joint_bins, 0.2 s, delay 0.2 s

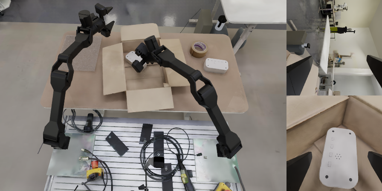R joints 40 146 129 -24 -8 -14, 494 42 100, 48 59 -65, 82 -56 10, 85. L joints -10 148 129 14 25 -88, 692 206 224, 81 -58 -7, 6 -4 100, 86. Camera -152 -21 904, 44 3 -90, 5 -100 -1

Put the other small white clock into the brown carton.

127 124 129 122 126 115 255 128 128 128 128 128 128 255
